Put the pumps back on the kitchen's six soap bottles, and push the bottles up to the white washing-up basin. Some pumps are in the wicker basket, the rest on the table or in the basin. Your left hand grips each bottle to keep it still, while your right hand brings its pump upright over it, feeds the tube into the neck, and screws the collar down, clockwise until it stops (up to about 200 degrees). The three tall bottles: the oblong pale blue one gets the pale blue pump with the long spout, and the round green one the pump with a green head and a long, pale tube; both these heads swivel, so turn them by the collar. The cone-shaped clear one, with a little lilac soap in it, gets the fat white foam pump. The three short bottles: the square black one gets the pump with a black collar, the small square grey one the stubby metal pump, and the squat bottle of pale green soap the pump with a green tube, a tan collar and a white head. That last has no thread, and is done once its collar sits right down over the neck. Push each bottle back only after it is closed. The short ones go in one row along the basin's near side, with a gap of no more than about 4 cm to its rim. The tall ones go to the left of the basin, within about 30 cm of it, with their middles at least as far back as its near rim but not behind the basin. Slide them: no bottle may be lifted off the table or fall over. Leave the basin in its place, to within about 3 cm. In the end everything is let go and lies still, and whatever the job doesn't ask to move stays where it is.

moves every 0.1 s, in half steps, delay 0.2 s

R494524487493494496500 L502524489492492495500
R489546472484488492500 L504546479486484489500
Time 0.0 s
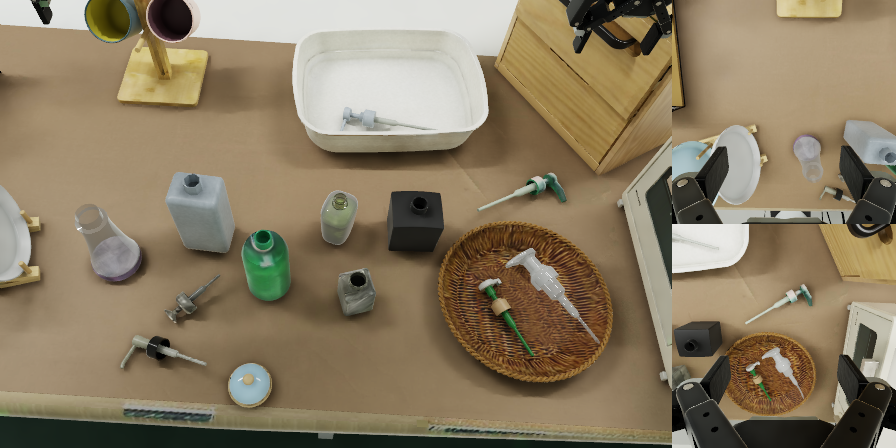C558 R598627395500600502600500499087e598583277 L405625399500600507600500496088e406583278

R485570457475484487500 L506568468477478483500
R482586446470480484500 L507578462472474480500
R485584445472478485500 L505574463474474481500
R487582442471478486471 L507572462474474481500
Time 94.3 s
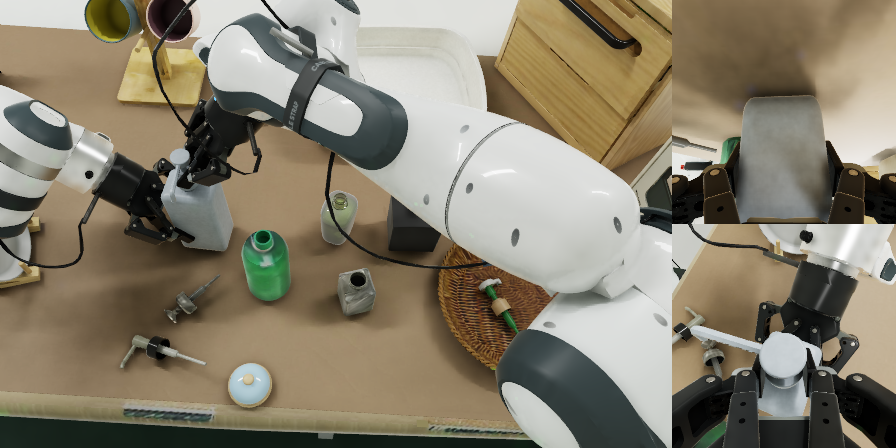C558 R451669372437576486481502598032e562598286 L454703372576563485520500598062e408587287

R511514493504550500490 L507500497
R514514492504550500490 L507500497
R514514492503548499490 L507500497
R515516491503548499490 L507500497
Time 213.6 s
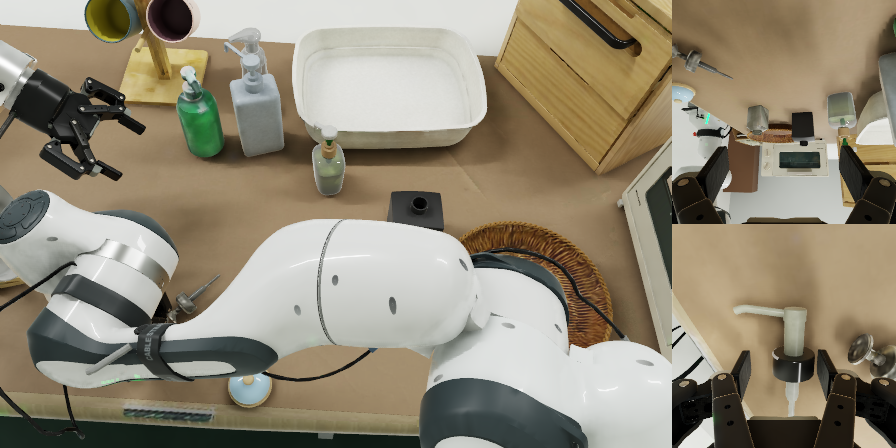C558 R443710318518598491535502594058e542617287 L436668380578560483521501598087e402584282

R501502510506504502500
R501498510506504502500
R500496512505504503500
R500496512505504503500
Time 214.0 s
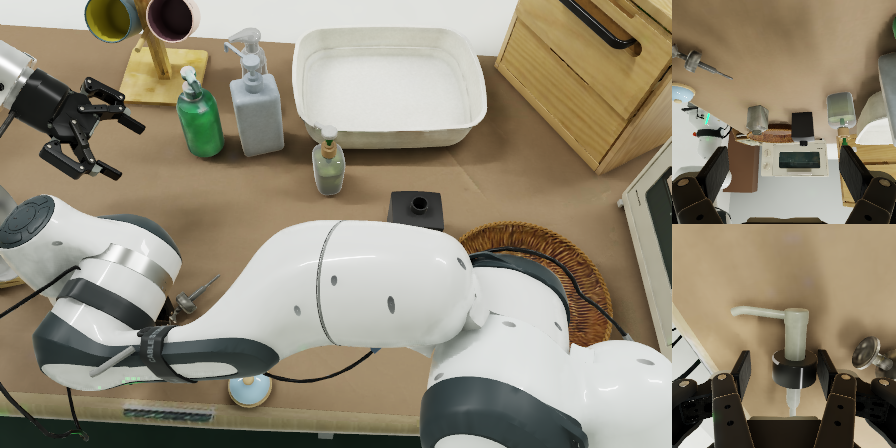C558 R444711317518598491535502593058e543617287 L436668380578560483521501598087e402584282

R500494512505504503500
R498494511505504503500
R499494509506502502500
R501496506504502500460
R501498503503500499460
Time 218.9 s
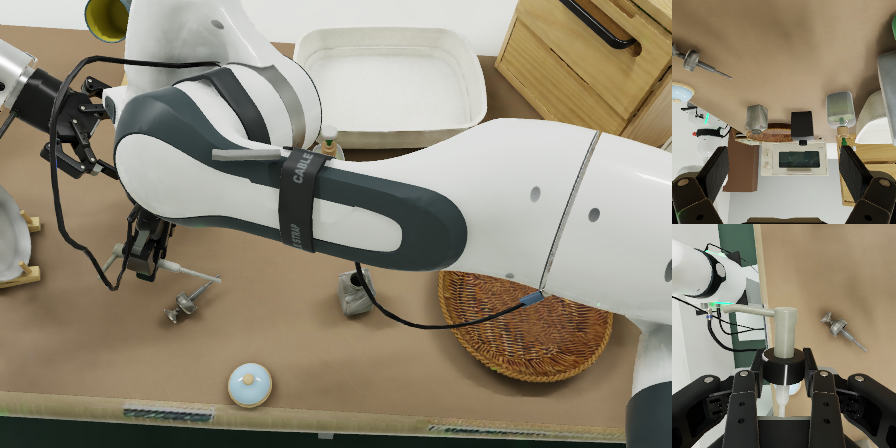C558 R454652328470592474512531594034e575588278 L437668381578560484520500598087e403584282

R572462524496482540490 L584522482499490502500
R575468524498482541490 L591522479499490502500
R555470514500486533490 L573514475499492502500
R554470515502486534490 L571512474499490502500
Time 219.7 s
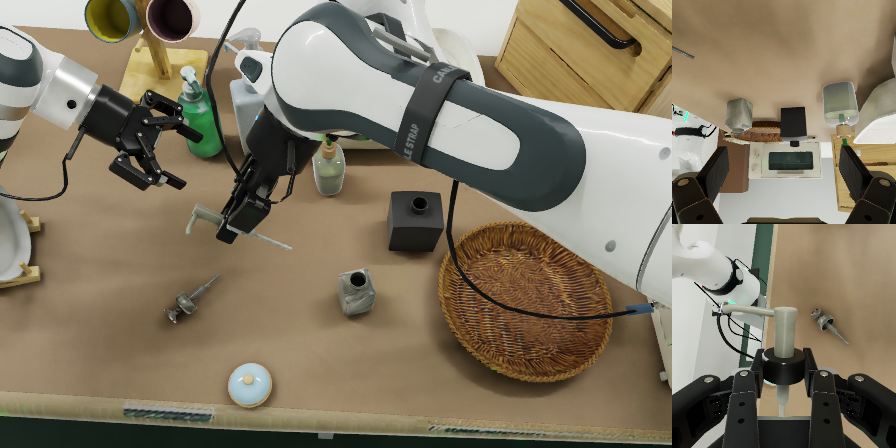C558 R476650340447578466494536593034e585582269 L460674380580559488516499599087e407584280

R553456510502482539490 L573514475498490503500
R560454514502480542490 L579516476499490502500
R546454510503482537490 L565514475499492502500
R546452513503482537490 L567516476499492502500
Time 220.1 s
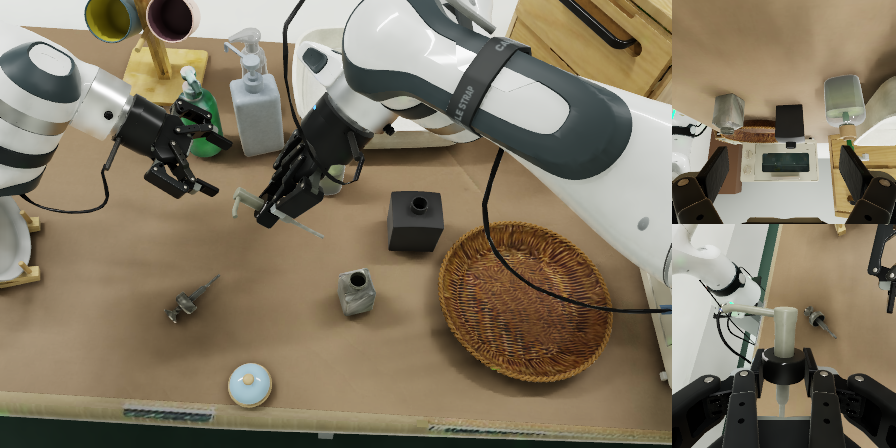C558 R488650346438570464487536592034e588581267 L472677379580559490513499599087e409584279

R545452514503482540490 L569516477499490502500
R554450520503482544490 L578520478498490503500
R540452516503484540490 L565518480498492503500
R542452520505484541490 L567522481498492503500
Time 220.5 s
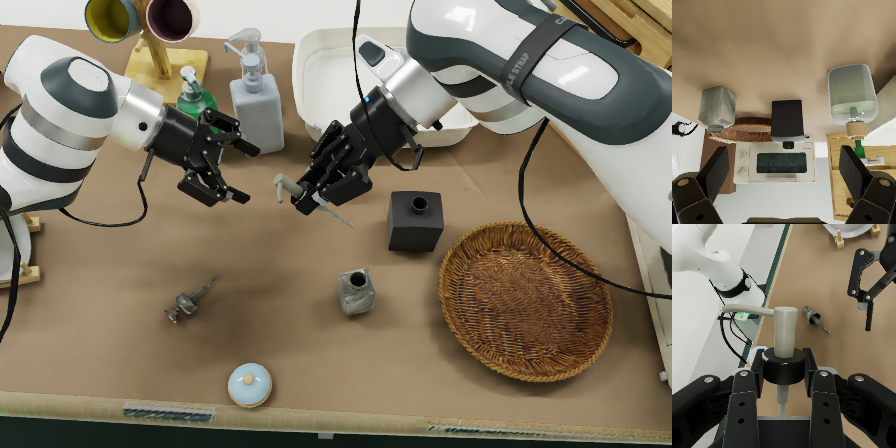C558 R499650350430561463481534592034e591581268 L483679378581559493510499600087e411584279

R542452524506484544490 L570526483498490503500
R547452530505484548490 L576530484496490502500
R536452525506484544490 L565528484496492502500
R539454532504486545490 L566532485498492503500
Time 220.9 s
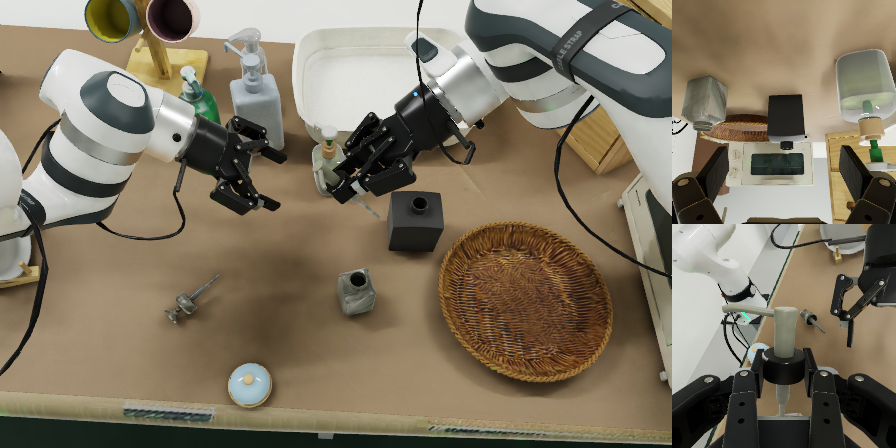C558 R510649355423552462475531592034e594581270 L494681376581559495507499600087e414584279

R542452534506486546490 L569532489499492502500
R550450541507486549490 L579534488499490502500
R539450536507486545490 L566528490499492502500
R543450541509486546490 L570532494501494503500
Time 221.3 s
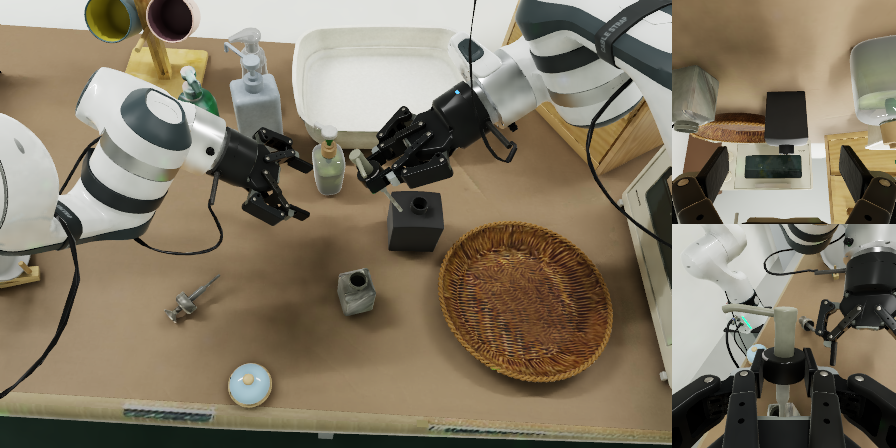C558 R520649359417540461470527592034e598582274 L504684374581558497504500600087e417585280

R546450548510486549490 L574532499501492503500
R554450553511488554490 L586536502501492503500
R539452546509488546490 L567530502501494503500
R535474546511490547490 L563532505
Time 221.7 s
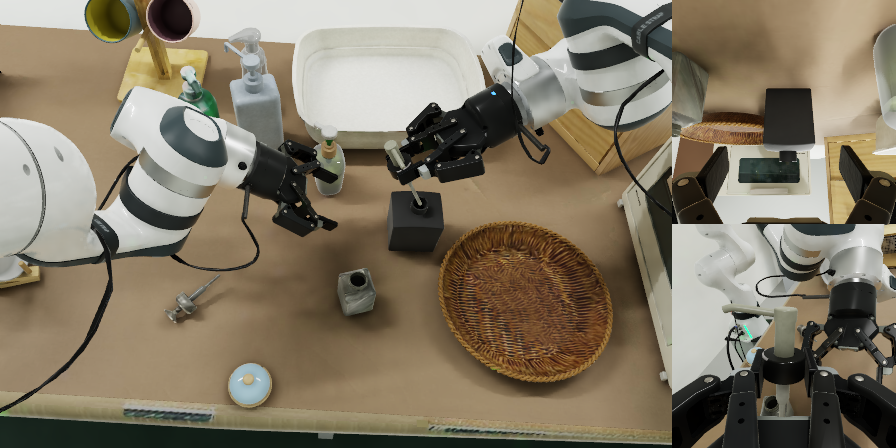C558 R530649363412528461466521592034e602585280 L515688373581558500500500600087e421586283

R528490541512490548490 L553530510501494503500
R523498538512492548490 L551530513501494503500
R521494534512492545490 L545528512502494501500
R515492533511492542490 L531520508
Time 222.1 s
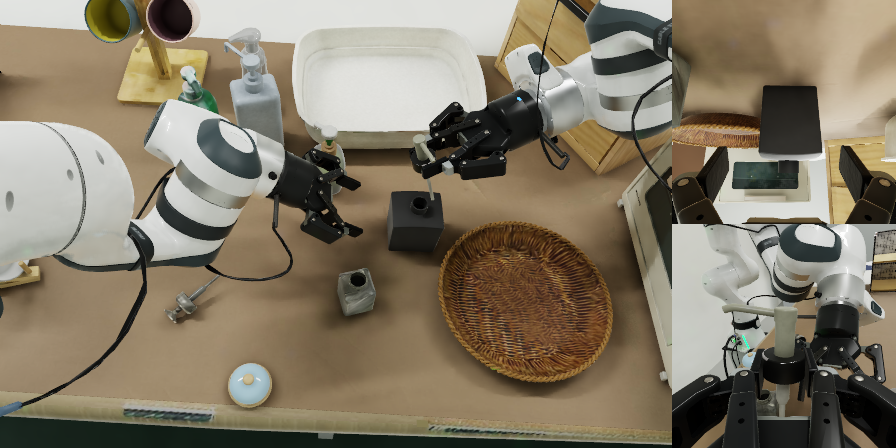C558 R537654367409516462464516592034e607589288 L523691373581558501499501600087e424588286

R510484530511492538490 L517514506
R505480529512494534490 L508508505
R502474527513494532490 L504506505
R501470524512494529490 L503506502
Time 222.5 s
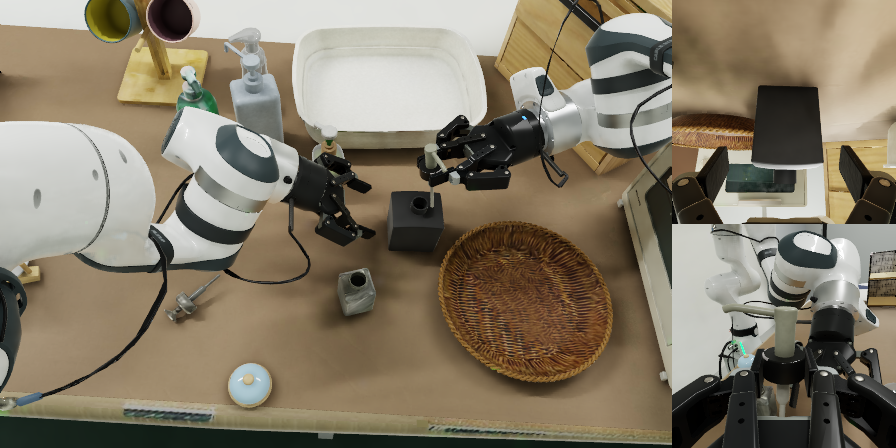C558 R540660369408507462463512592034e611593294 L527693373582558501497502600087e426590288

R502468523513494527490 L503506502
R504468524512494526490 L503504499
R504468524512494526490
R504466524512494526490
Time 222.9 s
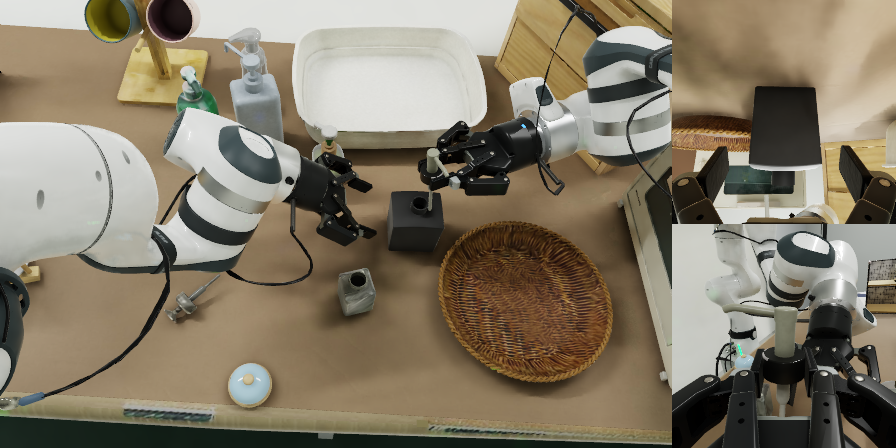C558 R541663370408503462462510592034e613596297 L527694373581559503497500600087e427590288

R501462524513494525490
R498460522512494522490
R498456522512494522490
R497454519512494519490
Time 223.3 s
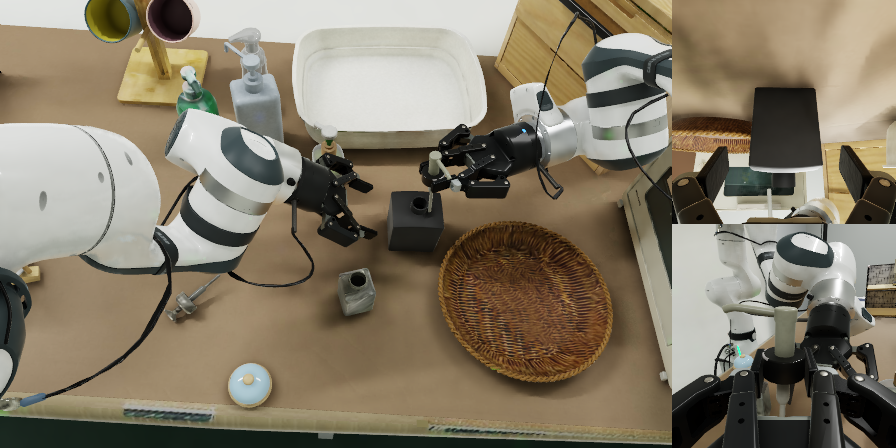C558 R541664370408501462462509592034e614597298 L527694374581559503497500600087e427590288

R497454519512494519490
R495454518512496519490
R495460518511496516490
R497472517509496513490
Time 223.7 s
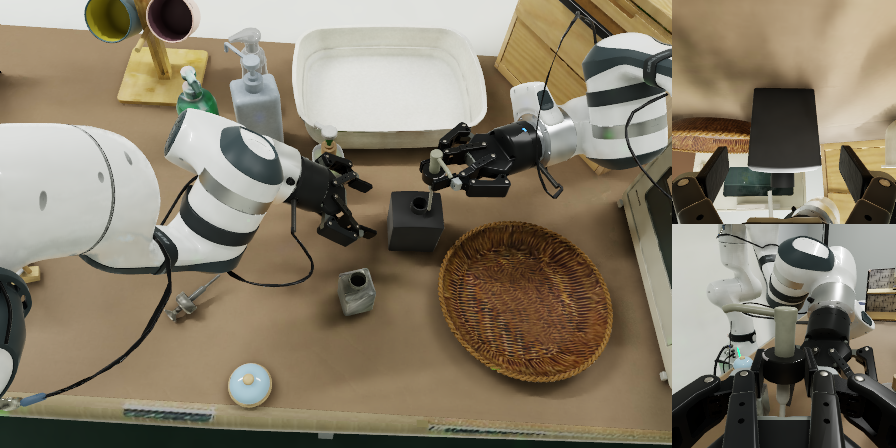C558 R541662371408498461461506592034e614598299 L527694374581559503497500600087e427590288

R497482512505498508490
R496490507
R499496502
hold
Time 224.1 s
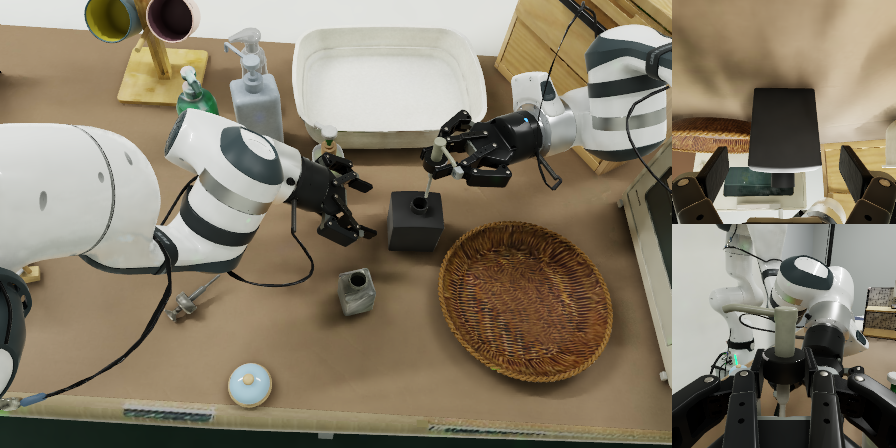C558 R541658373409494460460500591034e615600301 L527694374581559503497500600087e427590288

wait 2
L514510500
L531522500
L548534499
L556542502
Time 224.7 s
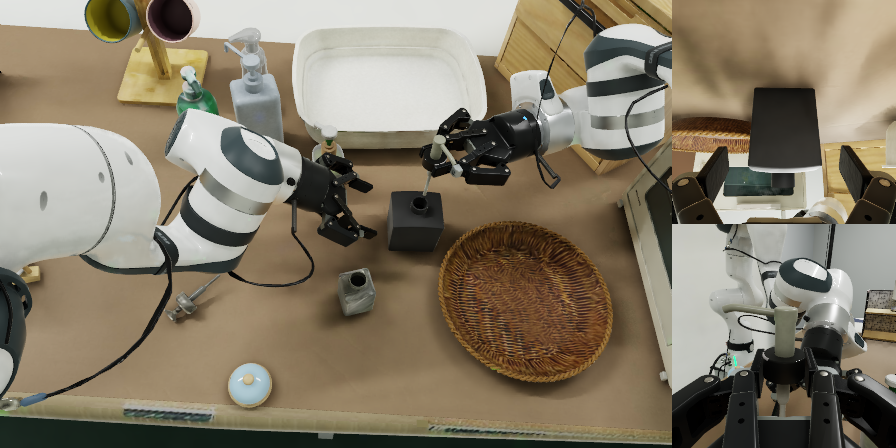C558 R541658373409494460460500591034e615600301 L528694373581558503497500600087e428591289

L552542504
R500500496 L547538508
R499500494 L540530508
R499500494 L533524511
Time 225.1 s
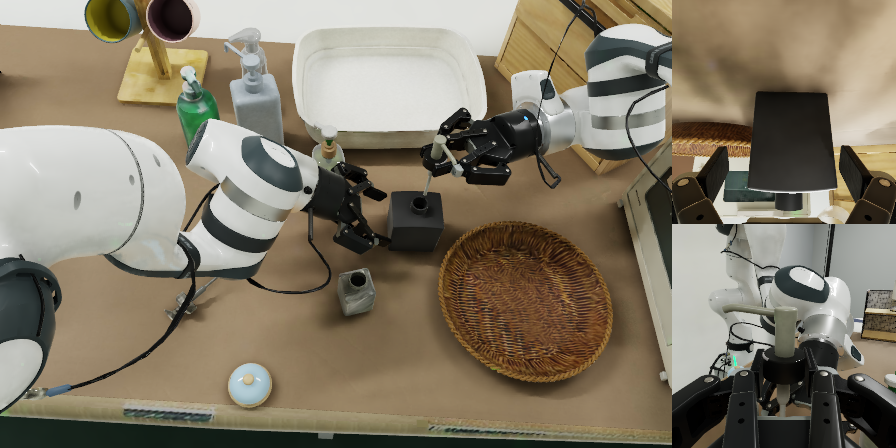C558 R541658373409494460460500592034e615600301 L535700372581558501498501600087e431593292

R499500494 L527520510
R498500496 L523518508
R498500496 L522516507
L522516507
